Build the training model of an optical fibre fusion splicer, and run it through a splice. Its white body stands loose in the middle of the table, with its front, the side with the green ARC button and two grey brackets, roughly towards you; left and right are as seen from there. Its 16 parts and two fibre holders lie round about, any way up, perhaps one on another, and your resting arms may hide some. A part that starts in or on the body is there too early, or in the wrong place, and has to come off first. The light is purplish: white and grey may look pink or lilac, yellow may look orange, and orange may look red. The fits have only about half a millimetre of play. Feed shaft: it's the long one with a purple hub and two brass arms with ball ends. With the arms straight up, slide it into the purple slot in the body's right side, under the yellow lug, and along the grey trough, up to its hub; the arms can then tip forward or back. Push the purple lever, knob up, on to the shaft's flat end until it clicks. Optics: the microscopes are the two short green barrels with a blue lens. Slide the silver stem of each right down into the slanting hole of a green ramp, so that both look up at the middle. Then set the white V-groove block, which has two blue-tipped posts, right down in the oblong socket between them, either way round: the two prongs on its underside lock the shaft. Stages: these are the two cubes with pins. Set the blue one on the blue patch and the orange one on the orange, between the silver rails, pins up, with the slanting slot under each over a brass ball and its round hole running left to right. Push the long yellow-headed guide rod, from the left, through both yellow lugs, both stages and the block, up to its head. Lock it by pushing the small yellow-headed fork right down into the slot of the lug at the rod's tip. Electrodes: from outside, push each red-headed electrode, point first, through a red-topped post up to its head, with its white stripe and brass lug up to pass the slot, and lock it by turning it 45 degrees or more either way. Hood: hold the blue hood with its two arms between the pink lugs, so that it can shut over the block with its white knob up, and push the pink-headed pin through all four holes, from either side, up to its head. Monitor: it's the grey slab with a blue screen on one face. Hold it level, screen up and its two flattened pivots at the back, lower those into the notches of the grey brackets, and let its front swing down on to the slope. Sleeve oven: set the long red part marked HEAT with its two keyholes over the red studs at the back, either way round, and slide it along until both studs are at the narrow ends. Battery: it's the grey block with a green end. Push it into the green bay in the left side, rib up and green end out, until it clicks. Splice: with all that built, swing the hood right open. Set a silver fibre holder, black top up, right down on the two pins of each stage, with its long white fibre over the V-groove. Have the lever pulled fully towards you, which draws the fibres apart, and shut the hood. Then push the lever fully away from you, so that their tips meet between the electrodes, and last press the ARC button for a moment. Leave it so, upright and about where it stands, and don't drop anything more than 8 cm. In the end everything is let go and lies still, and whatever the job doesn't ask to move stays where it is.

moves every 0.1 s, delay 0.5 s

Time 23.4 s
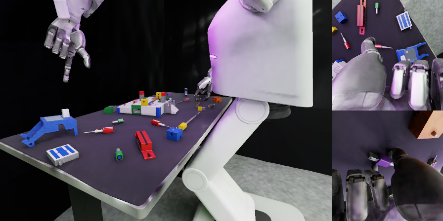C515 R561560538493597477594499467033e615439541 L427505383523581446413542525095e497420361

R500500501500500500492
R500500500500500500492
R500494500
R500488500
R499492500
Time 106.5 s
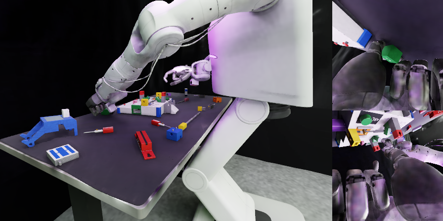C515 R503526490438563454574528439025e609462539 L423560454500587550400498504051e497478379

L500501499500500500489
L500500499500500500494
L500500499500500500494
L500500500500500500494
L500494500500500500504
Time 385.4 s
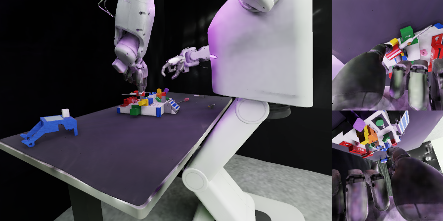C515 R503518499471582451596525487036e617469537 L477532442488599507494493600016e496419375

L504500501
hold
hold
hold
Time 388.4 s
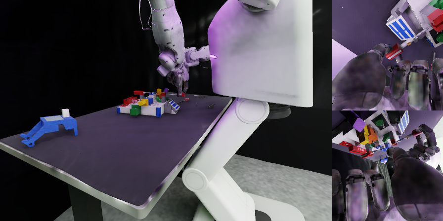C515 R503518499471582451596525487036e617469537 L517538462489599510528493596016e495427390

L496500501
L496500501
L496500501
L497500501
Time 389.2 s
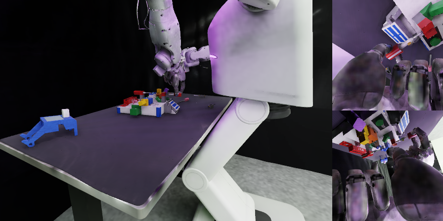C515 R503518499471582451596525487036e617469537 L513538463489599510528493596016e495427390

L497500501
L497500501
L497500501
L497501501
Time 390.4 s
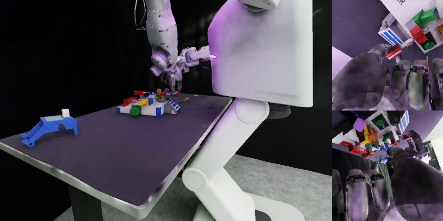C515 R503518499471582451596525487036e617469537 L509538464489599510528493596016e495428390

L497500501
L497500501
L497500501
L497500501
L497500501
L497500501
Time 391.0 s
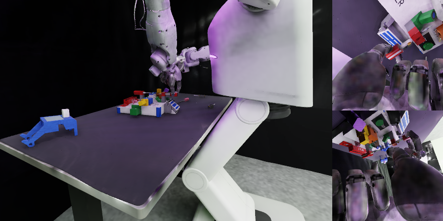C515 R503518499471582451596525487036e617469537 L508538464489599510528493596016e495428390

L497500501
L498500501
hold
hold
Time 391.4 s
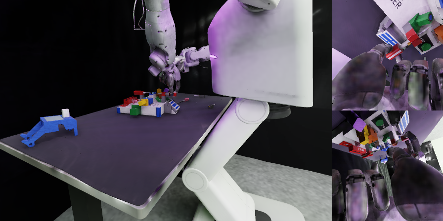C515 R503518499471582451596525487036e617469537 L507538465489599510528493596016e495428390

hold
L498500500
L496500501
L497500501
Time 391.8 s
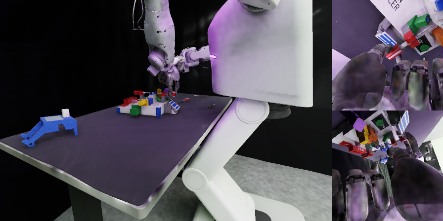C515 R503518499471582451596525487036e617469537 L506538465489599510528493596016e495428390

L498500501
L497500501
L497500501
L497500501
L497500501
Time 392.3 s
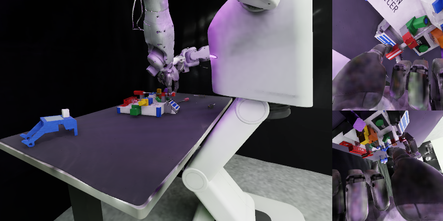C515 R503518499471582451596525487036e617469537 L505538465489599510528493596016e495429390

L497500501
L497500501501500499490
L497500501
L497500500
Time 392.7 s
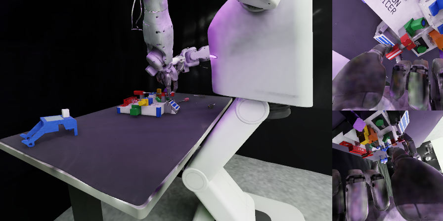C515 R503518499471582451596525487036e617469537 L504538466489599510528493596016e494429390

L497500500
L497500501
L497500501
hold
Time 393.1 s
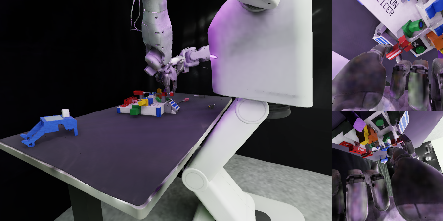C515 R503518499471582451596525487036e617469537 L503538466490599511528492596016e494429390

hold
hold
hold
L499500500507500498490
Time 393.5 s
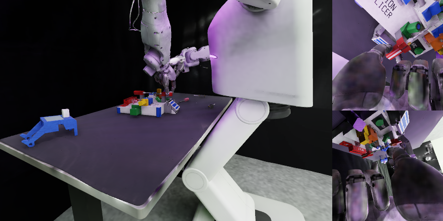C515 R503518499471582451596525487036e617469537 L502538466490599511528492596016e494430389

L500500500513499496490
L499500500515499495490
L500500500516500495490
L500500500516500496490
L499500500515499495490
L499500500515499495490
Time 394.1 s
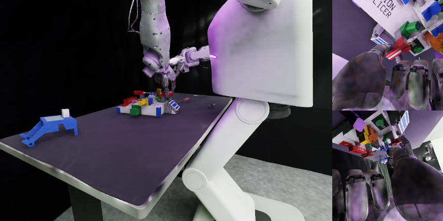C515 R503518499471582451596525487036e617469537 L502538466493598520527482594016e493432387

L499500500515500495490
L500500500509500497490
Le499507493
Le500503495
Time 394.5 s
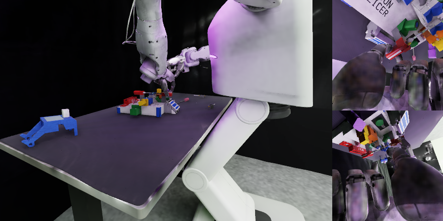C515 R503518499471582451596525487036e617469537 L502538467500590543526459587016e491439380

hold
L500500500500500500521
L500500500500500500521
L500500500500500500514
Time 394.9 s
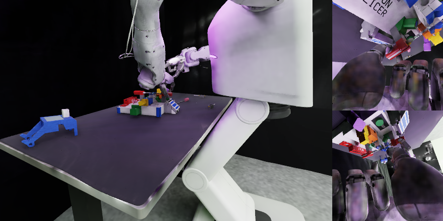C515 R503518499471582451596525487036e617469537 L502538467504584555524446581016e490445376

hold
hold
hold
hold
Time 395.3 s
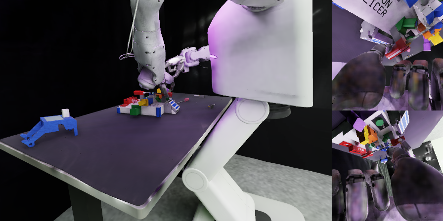C515 R503518499471582451596525487036e617469537 L502538467504584555523446581031e490446375

L500500500492500502500
L500500500485500505500
L500499500484500506500
L501499500483500505500
L501499501483500505500
L501499501483501505500
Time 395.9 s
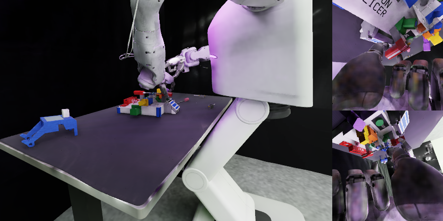C515 R503518499471582451596525487036e617469537 L502538466502586550524451584032e490443377

L501499500483501505500
L501499501484500505500
L501500501484500505500
L501500500483501506500
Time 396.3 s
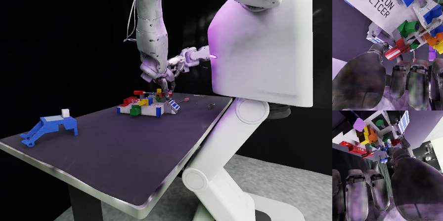C515 R503518499471582451596525487036e617469537 L501538466495596527526476593032e492435383

L501499500483501505500
L501499501483500505500
L501500501483500505500
L502500501484500505500e508506521
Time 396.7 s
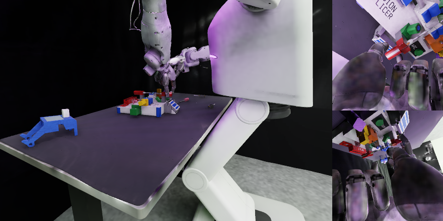C515 R503518499471582451596525487036e617469537 L502538466487599501527502596032e495429393

L502500501483500505500e507510520
L501501500483501505500
L501501500491501503500
hold
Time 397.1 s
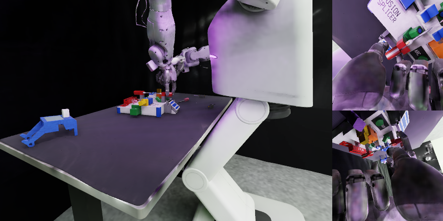C515 R503518499471582451596525487036e617469537 L501537466480595476526529592032e500427404

hold
hold
hold
L501500500500500500474
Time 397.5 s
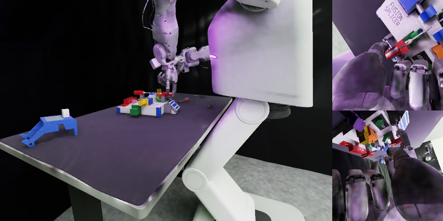C515 R503518499471582451596525487036e617469537 L502537466473586457524549584032e504429411

L501500500500500500474
L500500501500500500491
L500500501500500500491
L500500500500500500491
L500500500508500498490
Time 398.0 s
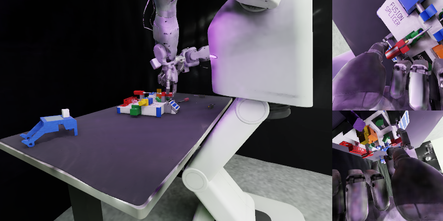C515 R503518499471582451596525487036e617469537 L502537466474586457524549584019e504429412

L500500500516500495490
L500499500518500494490
L499499500517500494490
L499500500517500494490e484508466
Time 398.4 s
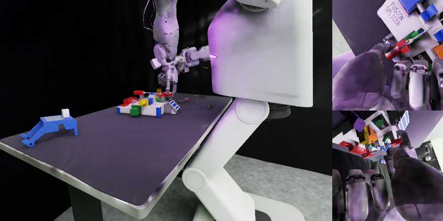C515 R503518499471582451596525487036e617469537 L502537466474586456524550584019e503429410

L499500500518500495490e485511467
L499499500518499495490
L500499500517500494490
L499500499517500494490
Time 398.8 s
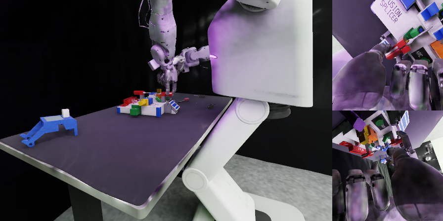C515 R503518499471582451596525487036e617469537 L502538466481596479527526593019e498429400

L499500500518500494490
L499500500510500497490
hold
hold
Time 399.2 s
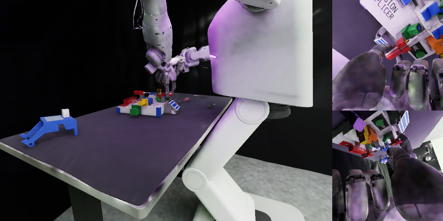C515 R503518499471582451596525487036e617469537 L502538466488599505528498596019e493433388

hold
L500500500500500500519
L500500500500500500519
L500500500500500500513
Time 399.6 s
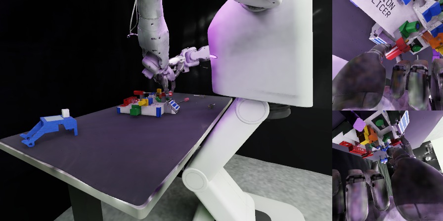C515 R503518499471582451596525487036e617469537 L502538466493598521527482594019e491436381

hold
hold
hold
hold
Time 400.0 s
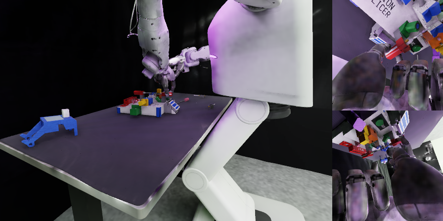C515 R503518499471582451596525487036e617469537 L502538466493598521527482594032e491436381

L500495499
L500489498
L500486497
L500486497
L500486498
L500490498
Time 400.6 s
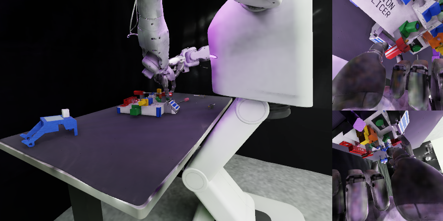C515 R503518499471582451596525487036e617469537 L502537466493598521528482594033e491436381

L500495499
hold
hold
hold
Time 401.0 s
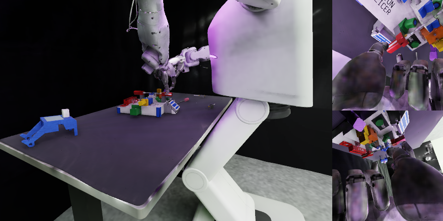C515 R503518499471582451596525487036e617469537 L502531465493598521528482594033e492433378

L502500500501499498500e499504496
L505499501503497492500e496517486
L505497500505494486500e495531472
L498496496506490482500e497540460
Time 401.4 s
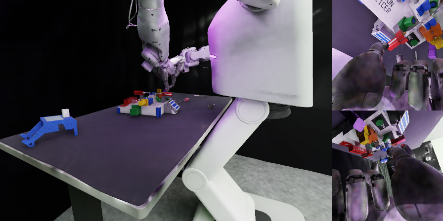C515 R503518499471582451596525487036e617469537 L502530465493598521528482594033e492433376

L488496488507487481500e503542454
L478497478507486483500e509539450
L474499471505487486500e514532453
L476501471503489490500e514522463
L484502480501493494500e510512477
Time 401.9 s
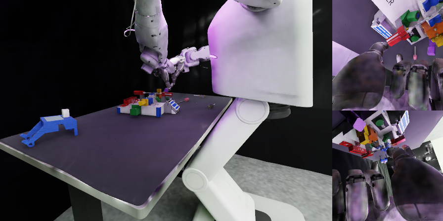C515 R503518499471582451596525487036e617469537 L503528465509596528516471595033e491442366

L493502492500497498500e504505491
L499501498
hold
hold
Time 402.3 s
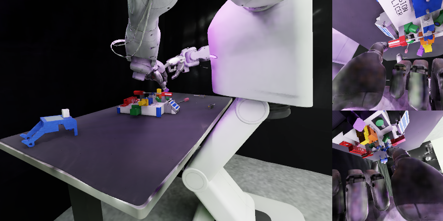C515 R503518499471582451596525487036e617469537 L494528455522590538492463593033e494455350

hold
hold
L498499502501498499500e501502499
L494495507504494497500e502506498
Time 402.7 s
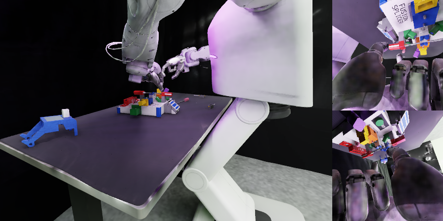C515 R503518499471582451596525487036e617469537 L493528453523589538489463592033e496458346

L487491513508489495500e503510498
L480487517512484492500e504515497
L471484517514480490500e506519495
L461484512515475488500e509522494
L450486504516470486500e511524492
L440490492516467484500e514524490
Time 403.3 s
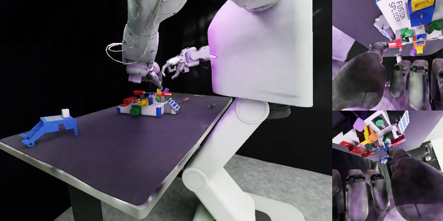C515 R503518499471582451596525487036e617469537 L490526456522586546479458588033e497460345

L433495478515465484500e516523489
L428503461514462483500e518522487
L429511446513461482500e519520486
L433518432512461483500e520517485
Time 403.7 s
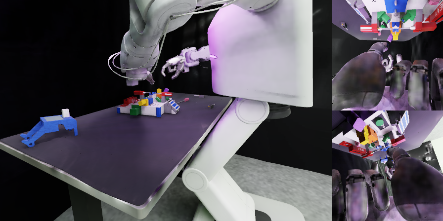C515 R503518499471582451596525487036e617469537 L473518461513569571442447562033e501469343

L441523423510462484500e520514486
L451527417509464485500e520512486
L464528418507468487500e518509487
L474526423506472488500e516506488
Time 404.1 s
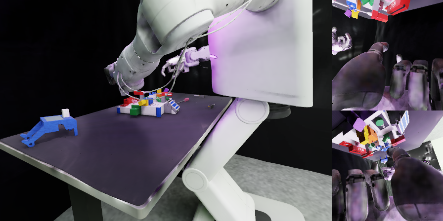C515 R503518499471582451596525487036e617469537 L442518446483551584409459507033e508478338

L483522434505477491500e513504490
L491517451503483493500e509502493
L496510472501490496500e505501496
L498503489500496499500e502501499
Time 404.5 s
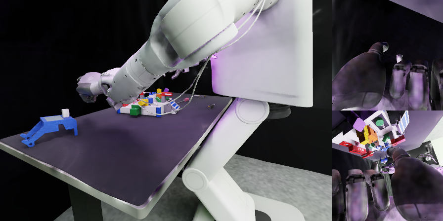C515 R503518499471582451596525487036e617469537 L420528411450547573414482453033e516483332

L499500498
hold
hold
hold
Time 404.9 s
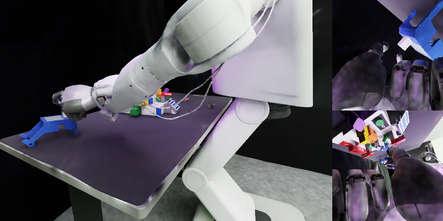C515 R503518499471582451596525487036e617469537 L415535390438550561428493431033e520485329

L499503500
L497505501
L497504502
L497504502
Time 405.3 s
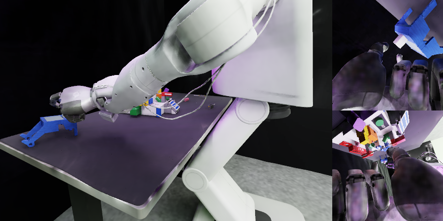C515 R503518499471582451596525487036e617469537 L415535390437550560428493431033e520485329

L497504502
L498504502
L499502502
L499502502e504507503
L499503501e504508504
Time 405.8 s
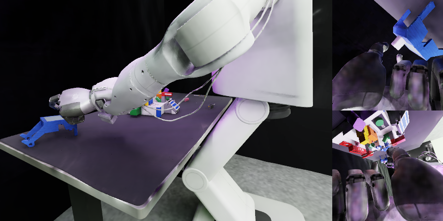C515 R503518499471582451596525487036e617469537 L414537390437550560429493430033e520486330

L499504501
L498503501
L499503502
L499503502
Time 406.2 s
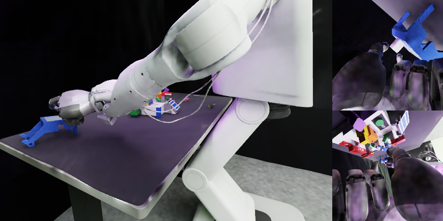C515 R503518499471582451596525487036e617469537 L413538391437549560428493431033e520488332

L499502502
hold
L499502501
L499503501
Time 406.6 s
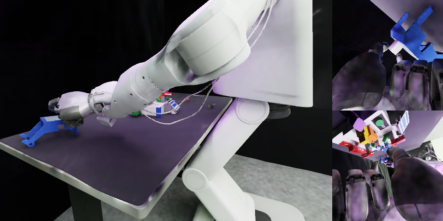C515 R503518499471582451596525487036e617469537 L412540391437550560429493430033e521490333

L499503502
L499501501e503506503
Le504505502
hold
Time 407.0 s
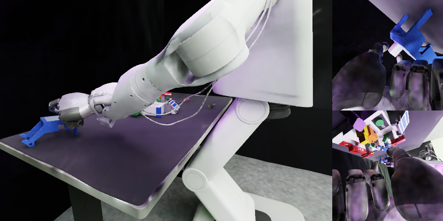C515 R503518499471582451596525487036e617469537 L412541391437550560429493430033e521491334

hold
hold
hold
hold
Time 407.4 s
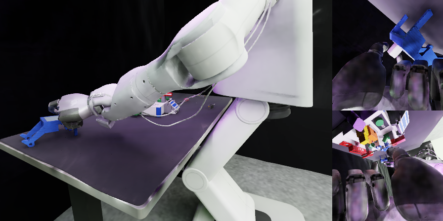C515 R503518499471582451596525487036e617469537 L412542392437550560428493431033e521492335

hold
hold
L500501500501500500473
L500501500501500500473
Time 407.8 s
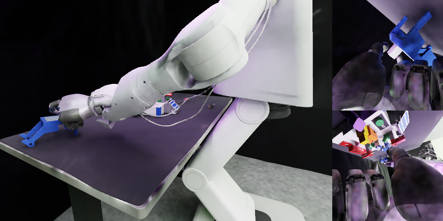C515 R503518499471582451596525487036e617469537 L412542392437550560428493431033e521492335

L500500501500500500493
L500500501500500500493
L500500500500500500493
L500494500
L500488500
L500492499
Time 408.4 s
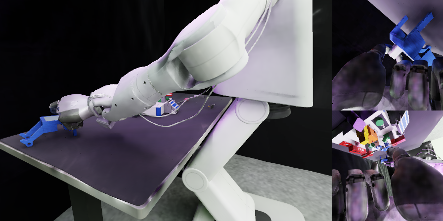C515 R503518499471582451596525487036e617469537 L412542392437549560429494430017e521493335

L500492499
L500488500
L499485499
L499486499
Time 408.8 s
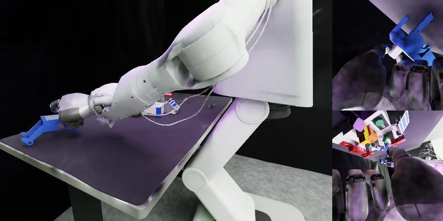C515 R503518499471582451596525487036e617469537 L412539392437549560428494430017e521492334

L499493499
hold
hold
hold
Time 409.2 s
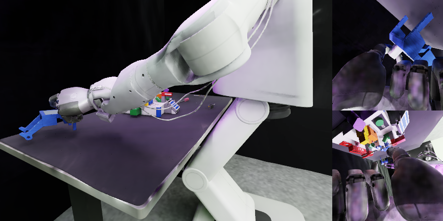C515 R503518499471582451596525487036e617469537 L412535392437549560428494431017e521490332

hold
R500501501e500501500
R501505505499502499500e503505498
R504510511498505498500e507510496
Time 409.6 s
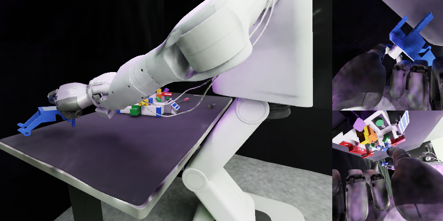C515 R503518499471582451596525487036e618469537 L412533392437549560428493431017e521488331

R507517517498508497500e512513494
R511522523498510496500e515515492
R516527528498511494500e519516490
R521531532498513493500e521515489
R527534537498514493500e524514488
R533536539499514492500e526512487
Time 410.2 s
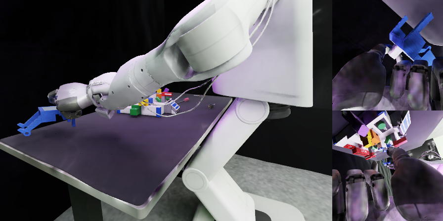C515 R504522504470582451595523480036e621473535 L412533392437549560428493430017e521488331

R538535538500514491500e526509487
R541533537500513491500e525506487
R540530533501512491500e522504488
R536524527501510492500e519501490
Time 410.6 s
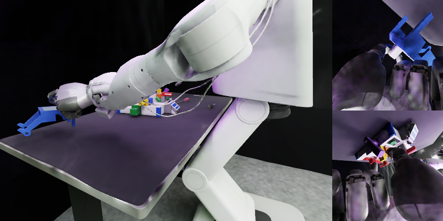C515 R513534519468583455591514461036e629478531 L412533392437549560428494430017e521488331

R529517520501507494500e514500493
R518510512501504497500e508500496
R507504505e503500498
R501501501
